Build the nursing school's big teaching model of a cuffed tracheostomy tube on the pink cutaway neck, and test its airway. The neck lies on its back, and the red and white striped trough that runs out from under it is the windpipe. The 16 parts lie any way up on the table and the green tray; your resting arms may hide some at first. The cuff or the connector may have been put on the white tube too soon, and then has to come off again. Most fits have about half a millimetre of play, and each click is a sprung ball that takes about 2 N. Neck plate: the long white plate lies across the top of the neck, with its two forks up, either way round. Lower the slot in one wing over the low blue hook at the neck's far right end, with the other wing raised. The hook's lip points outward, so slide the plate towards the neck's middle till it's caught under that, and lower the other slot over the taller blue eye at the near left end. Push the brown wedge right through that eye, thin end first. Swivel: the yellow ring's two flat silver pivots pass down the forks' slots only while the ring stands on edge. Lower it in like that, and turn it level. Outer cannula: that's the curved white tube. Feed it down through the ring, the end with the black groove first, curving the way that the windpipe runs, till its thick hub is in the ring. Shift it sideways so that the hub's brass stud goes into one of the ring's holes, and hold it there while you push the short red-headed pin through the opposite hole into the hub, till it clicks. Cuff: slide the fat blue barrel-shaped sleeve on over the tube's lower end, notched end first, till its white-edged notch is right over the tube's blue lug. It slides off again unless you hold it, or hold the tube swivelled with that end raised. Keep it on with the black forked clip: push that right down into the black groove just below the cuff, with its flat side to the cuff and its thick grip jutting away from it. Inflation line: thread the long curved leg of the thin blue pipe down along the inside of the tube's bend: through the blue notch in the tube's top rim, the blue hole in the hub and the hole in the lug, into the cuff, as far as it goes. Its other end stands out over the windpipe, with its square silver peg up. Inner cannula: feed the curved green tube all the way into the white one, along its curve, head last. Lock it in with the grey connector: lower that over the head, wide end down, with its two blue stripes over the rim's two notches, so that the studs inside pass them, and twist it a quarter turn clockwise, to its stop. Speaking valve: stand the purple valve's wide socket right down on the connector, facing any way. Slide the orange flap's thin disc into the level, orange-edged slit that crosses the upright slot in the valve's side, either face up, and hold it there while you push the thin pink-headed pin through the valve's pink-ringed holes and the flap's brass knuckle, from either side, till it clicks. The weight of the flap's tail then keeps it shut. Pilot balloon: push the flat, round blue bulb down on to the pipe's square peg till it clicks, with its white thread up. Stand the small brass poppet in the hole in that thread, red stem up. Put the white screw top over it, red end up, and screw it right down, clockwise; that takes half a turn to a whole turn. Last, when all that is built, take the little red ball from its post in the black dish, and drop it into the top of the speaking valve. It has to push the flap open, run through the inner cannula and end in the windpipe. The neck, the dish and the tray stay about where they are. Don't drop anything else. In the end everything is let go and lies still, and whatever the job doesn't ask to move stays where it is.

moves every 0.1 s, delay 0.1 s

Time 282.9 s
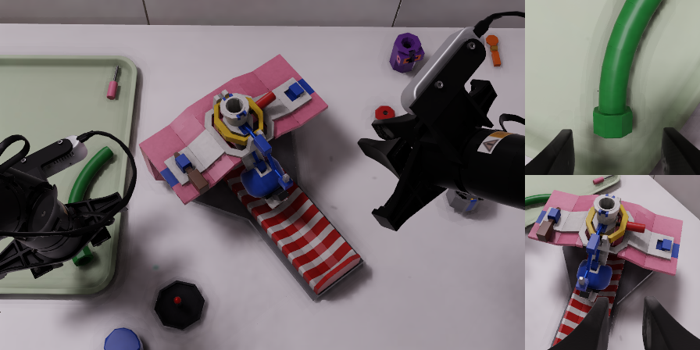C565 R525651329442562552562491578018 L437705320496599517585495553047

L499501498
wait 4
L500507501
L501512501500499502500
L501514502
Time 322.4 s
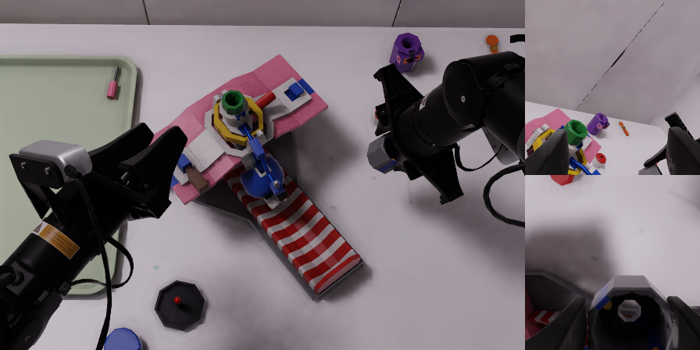C565 R529682344476595522540530413041 L471650330550501587564432464053

R437436489487518533490 L497470494480486450500
R437436487485516533490 L497471492480487450500
R437437487483513534490 L496474491480488453500
R436438487482511534490 L496477490481489455500
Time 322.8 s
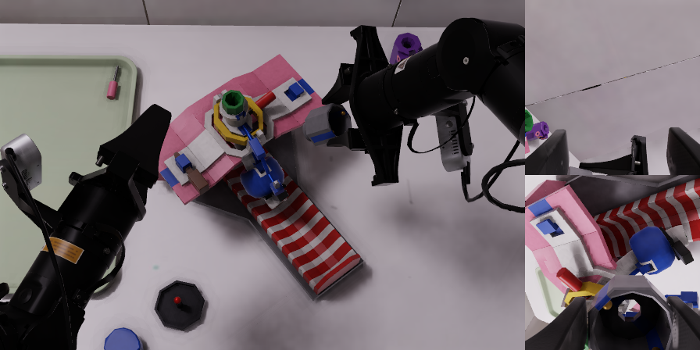C565 R510663343449584519508527404041 L470641328535501594521402493053

R435439485481508533490 L497483490484492464500
R434442482480505532490 L497487491488494471500
R438449477481500528490 L499490494494496483500
R442454475482497525490 L500491497498498491500
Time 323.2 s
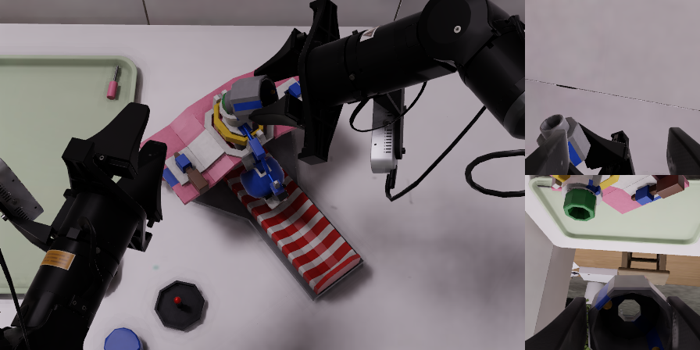C565 R491645340424564512491507401041 L469637325527508596483402513053

R454463476486496520490 L501491499501499496500
R464469478488495516490 L501491500
R478479484493496510490 L502491500
R488485490496497505490 L502492500
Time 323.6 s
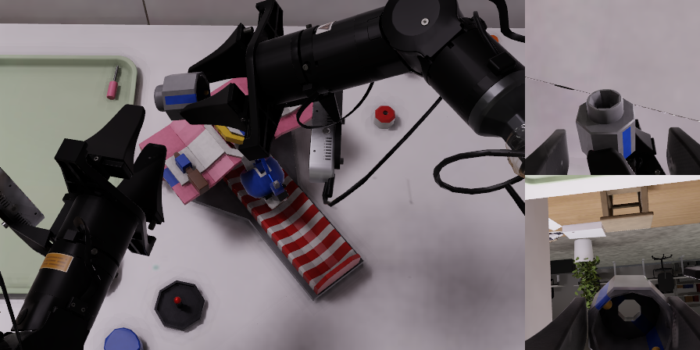C565 R478636335412548502493491401041 L469637325525509596479403514053

R494490493498498503490 L502493500
R496492494499498502490 L501495500
R497493494499498502490 L501497500
R497493494499498502490 L501498500
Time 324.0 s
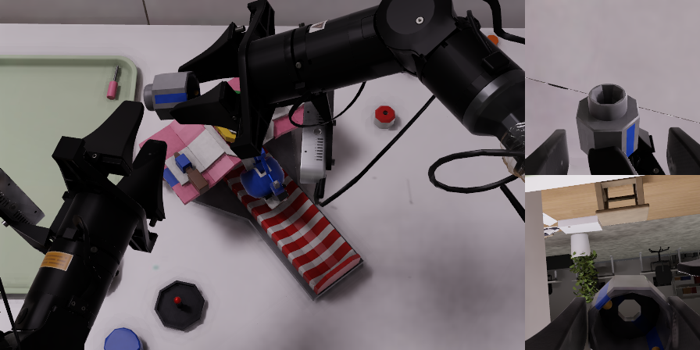C565 R477635335412547501493489401041 L469635325525507597477404513053

R497493495
R498495496
R499497498
hold
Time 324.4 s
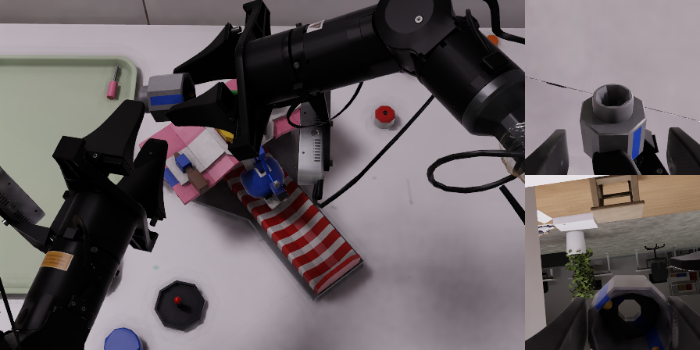C565 R476633333411545499495488401041 L469635325526507596477403513053

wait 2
L502501506
L503502511
L504504514
L505507510
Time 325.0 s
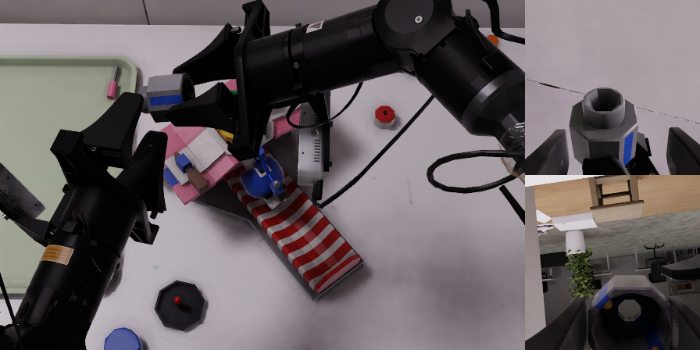C565 R476633333411545499495488401041 L469633327525505597476404511053

L506508509497501502500
L506507509497501502500
L506507509
L505508508
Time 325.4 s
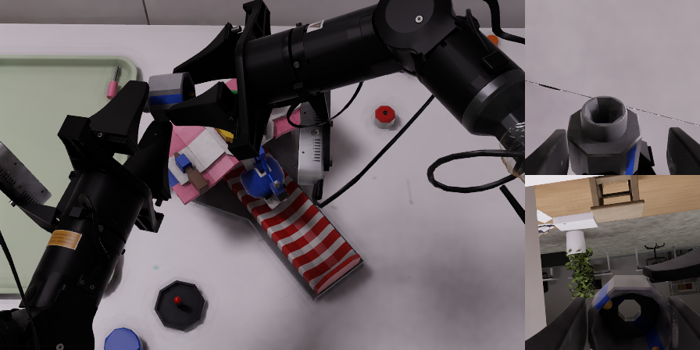C565 R476633334411545499495488401041 L470634330526506597476404512053

L505507509
L504506508
L504506506
L503506503
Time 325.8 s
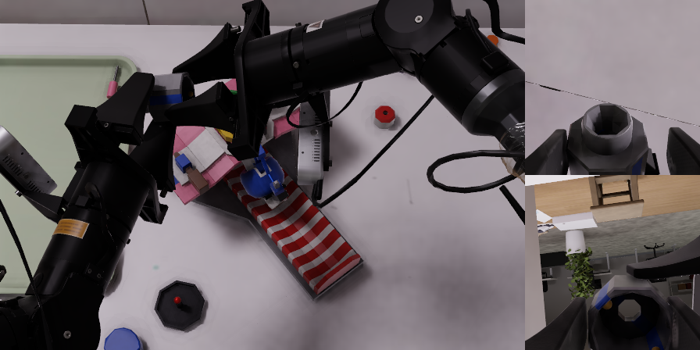C565 R476633333411545499495488401041 L471634332526506596476404512053

L502507502
L502507502
L502506502
L502505501
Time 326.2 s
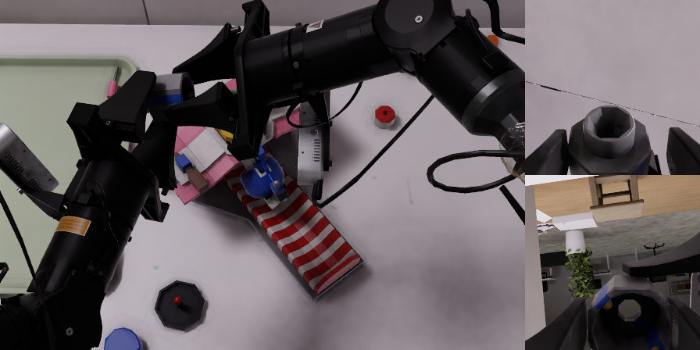C565 R476633333411545499495488401041 L471635333526506596476404513053

L501504501
L500502500
hold
hold
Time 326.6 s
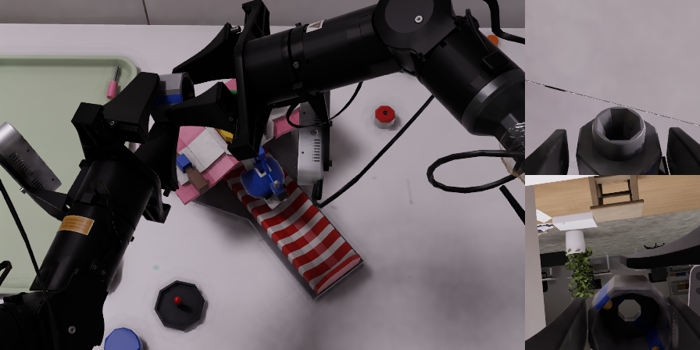C565 R476633333411545499495488401041 L472635333526507596477404514053

hold
L500500500500500500478
L500500500500500500478
L500500500500500500488
L500501500500500500491
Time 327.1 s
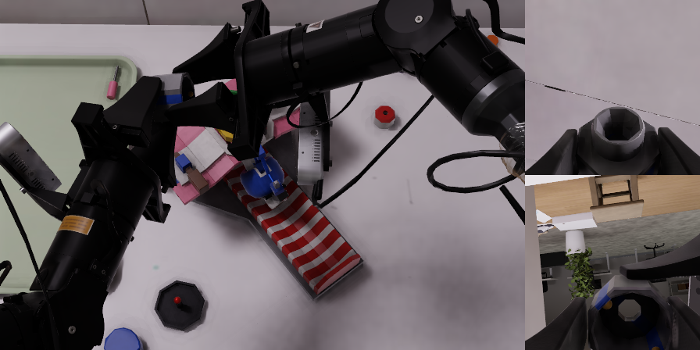C565 R476633333411545499495488401041 L472635333526507596477404514042

L500501500500500500491
L500501500500500500491
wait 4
R500500500500500500514
R500500500500500500510
R505498501500500500505
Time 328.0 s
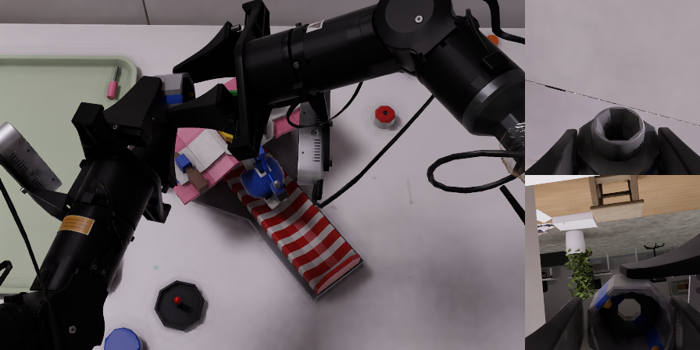C565 R476633333411545499495488401048 L472636333526508596477404514042

R509497501
R510497502
R511498502
R510499502
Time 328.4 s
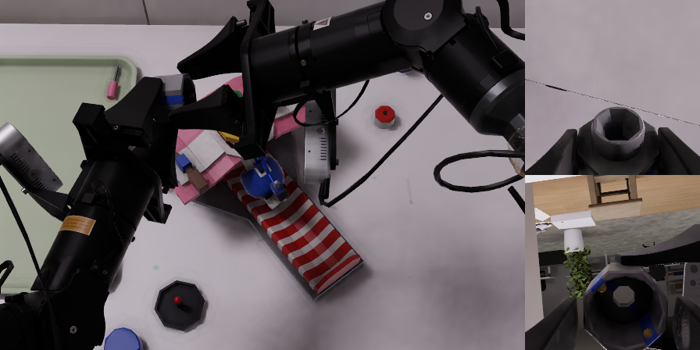C565 R477631333411545499496489401051 L472636333526508596477404514042

R510499502
R510499501
R510500501
R508501501
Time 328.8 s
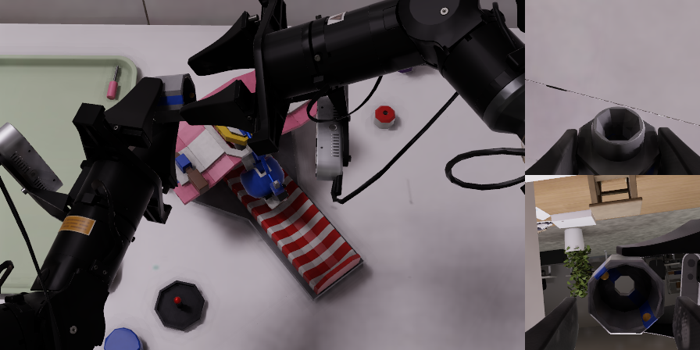C565 R480630333410544499496489401051 L472636333526508596477404514042

R505502502
R503503502
R503503502
R503503502
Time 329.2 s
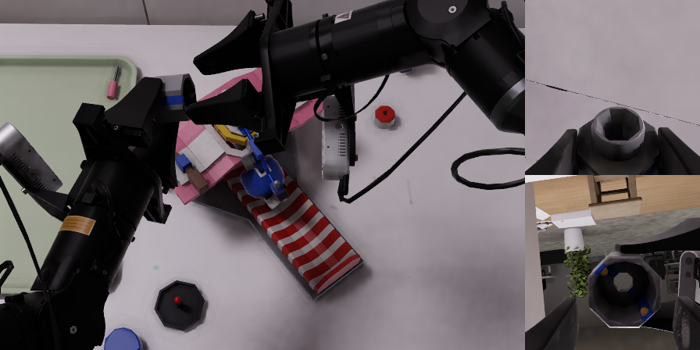C565 R481630333410544499496488401051 L472636333526508596477404514042

R502503502
R502503502
R501503501
R501503501
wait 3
R510499499505499500500
R521497499510498500500 L500501500
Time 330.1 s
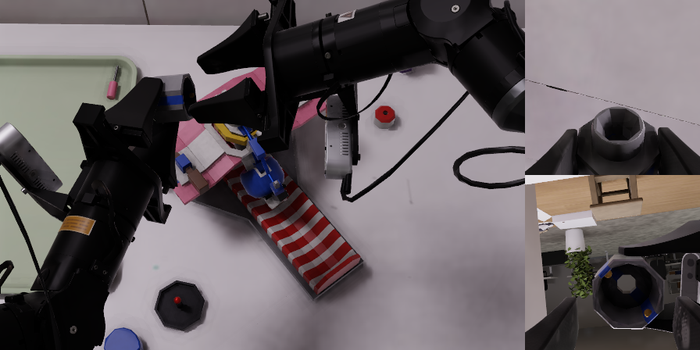C565 R482630333411545499495488401051 L472636333526508596477404514042

R527504498525495500500
R528512497538493500500
R528520497547492498518 L503504504501500510490
R528522500551494496518 L506508508503499520490
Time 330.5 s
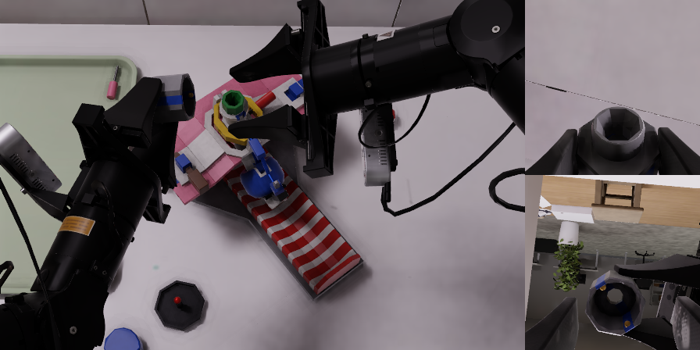C565 R491634330411546504504515401055 L472636333526508596478403513042

R530523501552495493531 L510512514505499532490
R532523500552496491523 L513515518506499539490
R534525499551496487517 L513516520506500544490
R536526498551497484508 L513517521506500547490
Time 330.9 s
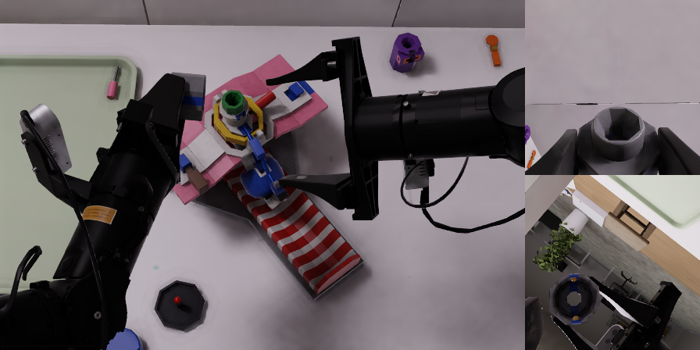C565 R501644326413545521516564425092 L475640337523510597514401507042

R538527497550497479500 L514519521506501548490
R539528496548497476500 L515521521505502548490
R538527496543497475500 L515522520505503547490
R537526496539497475500 L514522520505503547490
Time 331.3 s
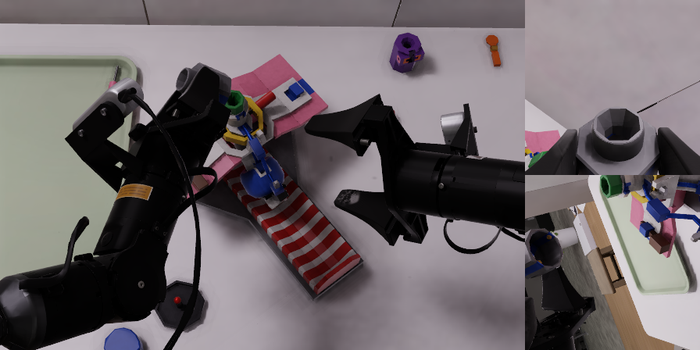C565 R513656322422547541537588469098 L480647343519513597564423498042

R531520497531498478500 L514522520504504547490
R526516498525498481500 L513522520504504547490
R516508501515500488500 L512520519503504543490
R509502503508501494500 L511520517502504538490
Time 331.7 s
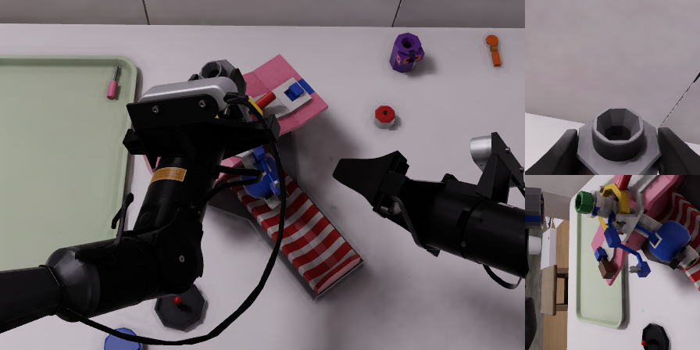C565 R523664319430549553557582500098 L485655349516516597594468490042

R504498504503502498500 L508520511501503525490
R503498503 L505522507500502513490
R503498503 L503515504499501504490
R502499503 L501506503
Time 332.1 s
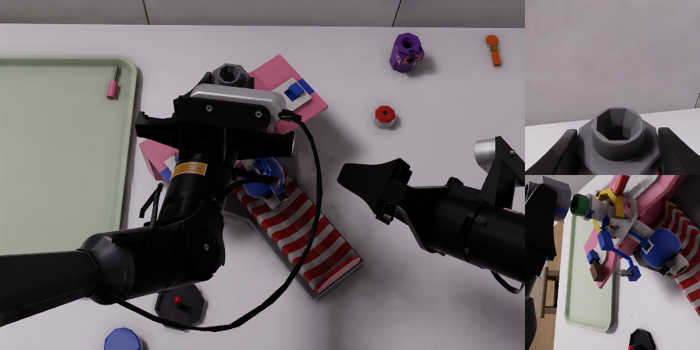C565 R524664319432549555560580503098 L487663353515520597599497485042

R502499502
R501499502
hold
hold
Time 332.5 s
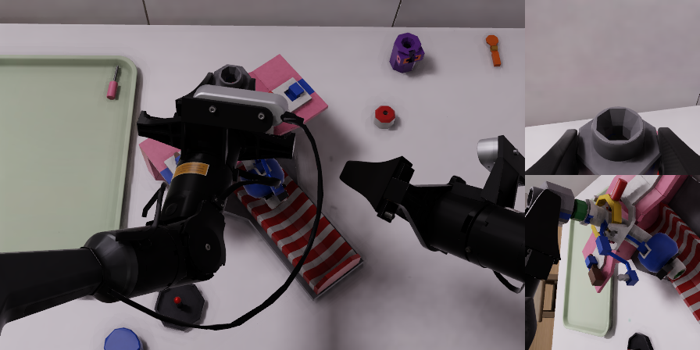C565 R524664319433549556560580502098 L487663353515519597599498485042

hold
hold
hold
hold
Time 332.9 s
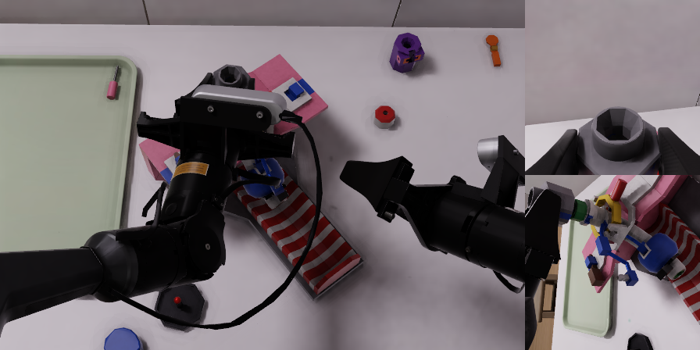C565 R524664319433549556560580502098 L487663353515520597599497485042

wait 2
L501501500
L501502500
L501503500
L501504500
L501504500
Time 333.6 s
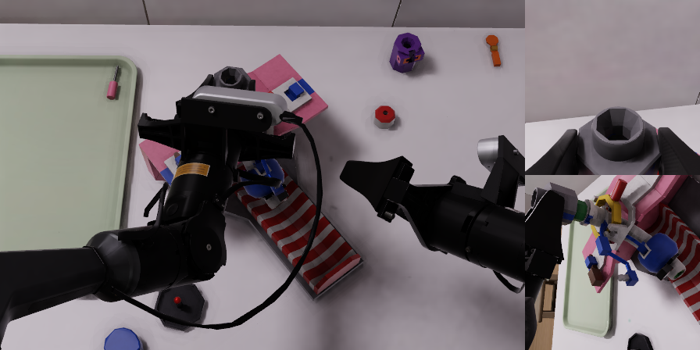C565 R524664319433549556560580502098 L487664353515520597599496485042

L500504500
L500504500
L499505500
L499506499
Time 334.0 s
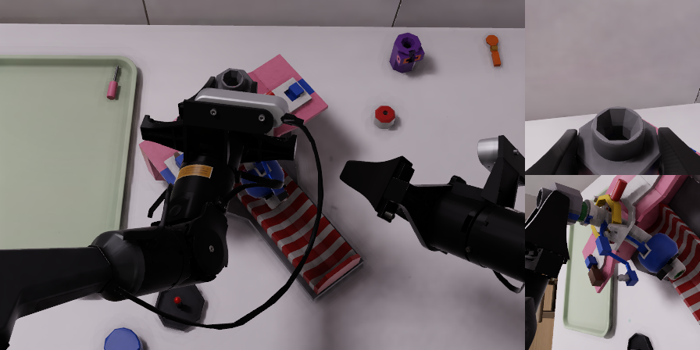C565 R524664319433549556560580502098 L488666353515520597599496485042

L499506499
L498507499
L498507499
L498508499
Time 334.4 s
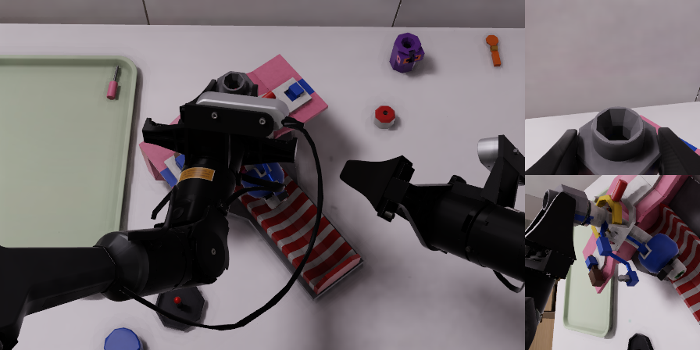C565 R524664319433549556560580502098 L488668354515520597599496485042

L498509499
L498507499
L498507499
L498510499
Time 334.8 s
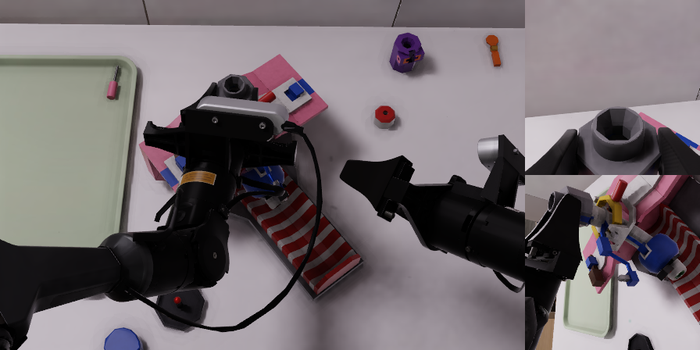C565 R524664320433549556560580502098 L488669354515519597599496485042

L498510499
L498513498
L498516498498500502490
L498515498497500502490
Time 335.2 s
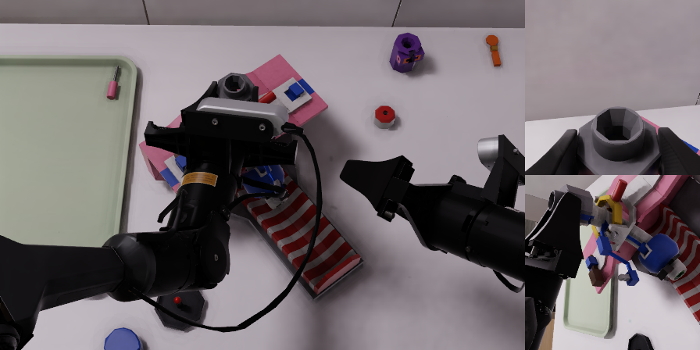C565 R524664320433549556560580502098 L488669354515516597599495485042

L498515497497501502490
L498516497496501503490
L498516497496500503490
L498515497496500503490
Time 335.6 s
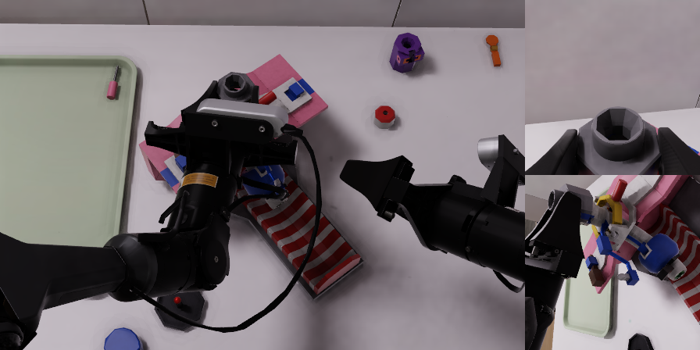C565 R524664320433549556560580502098 L488669354516515598599495485042

L498515497496500503490
L500500500500500500490
L500500500
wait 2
L499498499
L498493499500500501490
L498494498498500502490
L497494497496500503490
L497494497496500502490
L498494498
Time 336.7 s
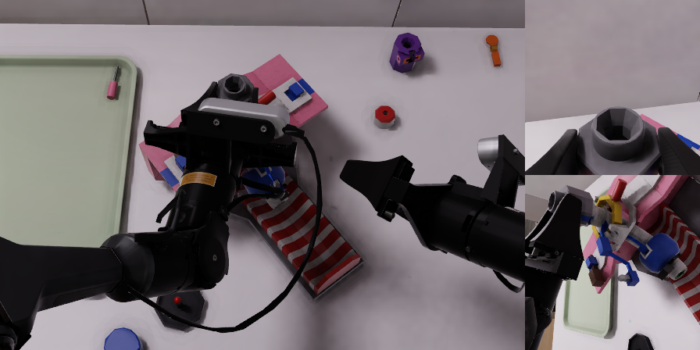C565 R524664320433549556560580502098 L487669354516518597599498485042

L499493499
L499490500
L499488501502500498490
L500488501502500498490
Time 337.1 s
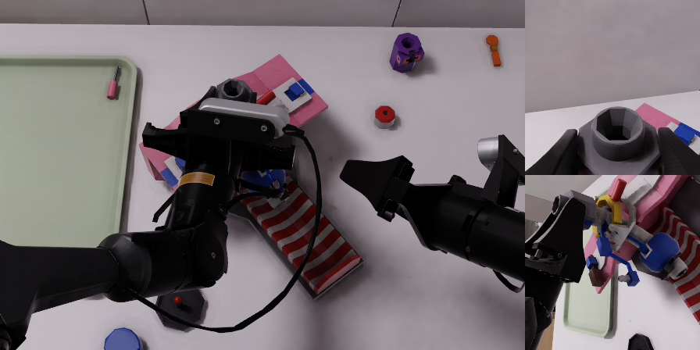C565 R524664320433549556560580502098 L487670353515522596599499485042

L500490501
L500492501
L500495501
L500496501
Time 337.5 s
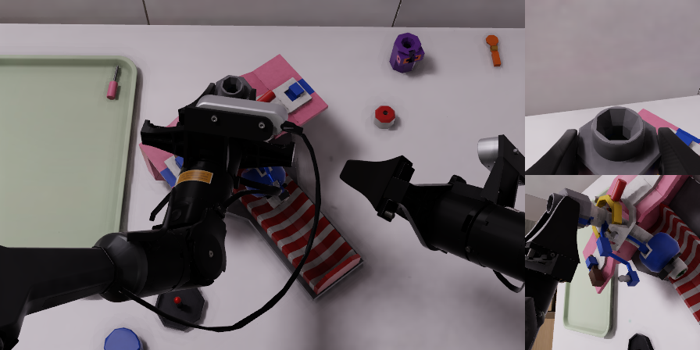C565 R524664320433549556560580502098 L487669353516521597599498484042

L500497501
L500498500
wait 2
L501500500502500498490
L502500499503500497490
L502502499502500497490
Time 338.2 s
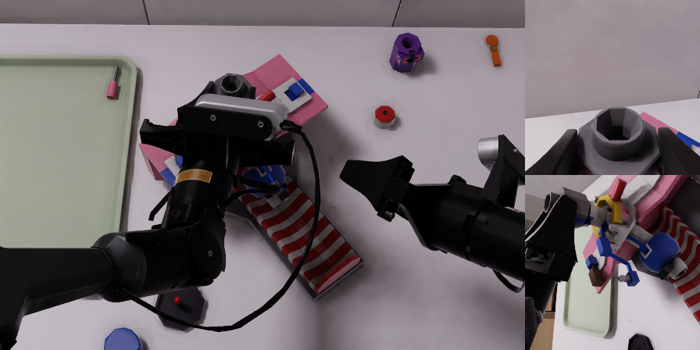C565 R524664320433549556560580502098 L487667353515519597599497485042

L501506499
L501510499
L501511499
L500511499
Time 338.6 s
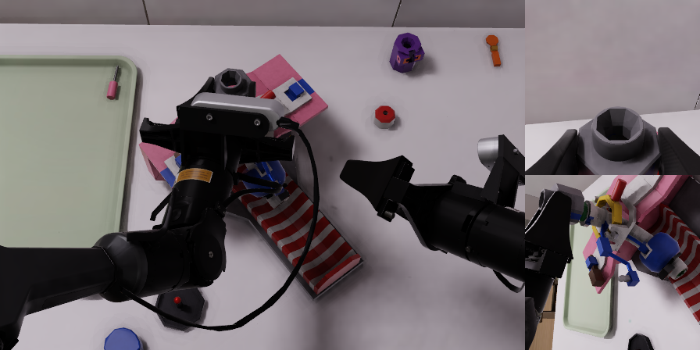C565 R524664320433549556560580502098 L487666354515517597599494485042

L500511499
L500511499
L500512498
L500513498
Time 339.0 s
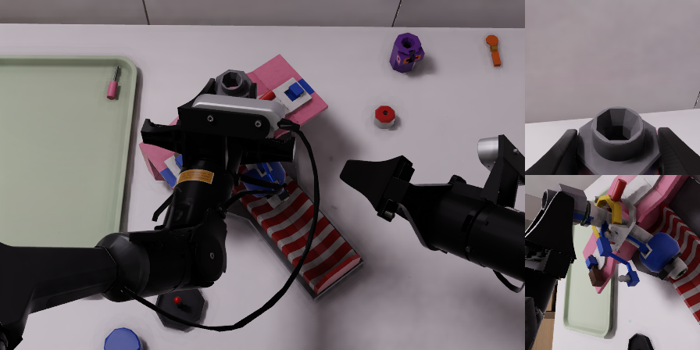C565 R524664320433549556560580502098 L487667354516517597599494485042

L499513499
L499513499
L500513499
L500513499
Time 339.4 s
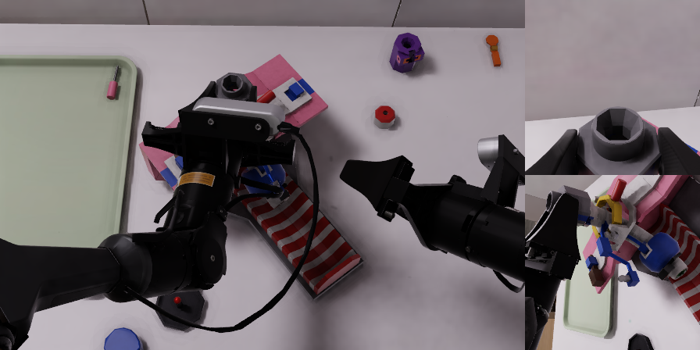C565 R524664320433549556560580502098 L487669354516517597599494485042

L499514499
L499514498
L499514498
L499514498
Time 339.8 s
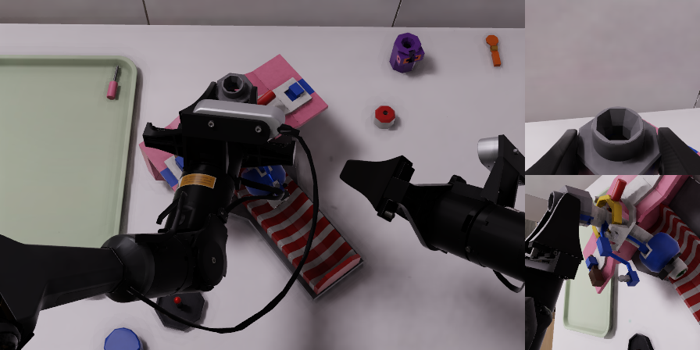C565 R524664320433549556560580502098 L487669354516515598599494485042

L499514498498500502490
L499514498497500502490
L499514498497500502490
L500500500500500500490
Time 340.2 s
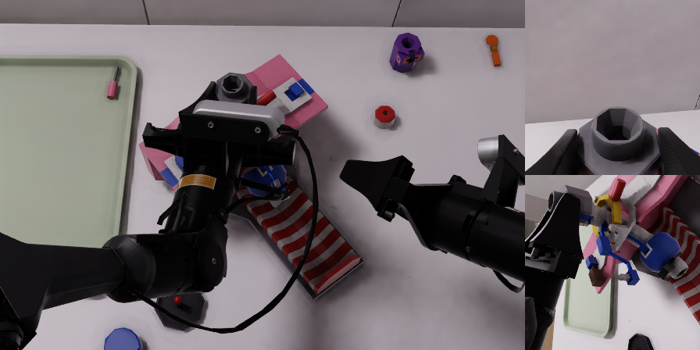C565 R524664320433549556560580502098 L487669354516515598599494485042

L500500500
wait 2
L499498499
L498495498
L498496497498500501490
L497496496496501501490
L498497497497500501490
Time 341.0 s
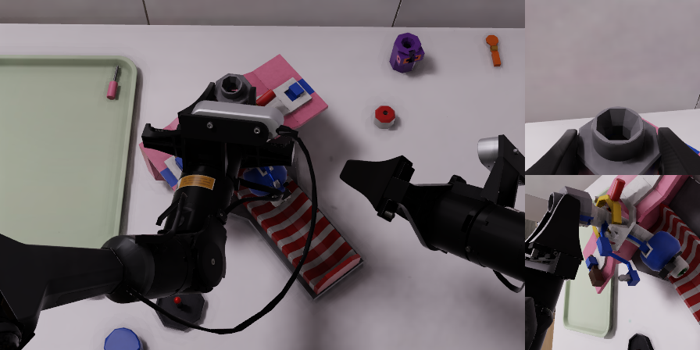C565 R524664320433549556560580502098 L487669354516516598599494485042

L499498498
L499496499
L499494500
L499494500
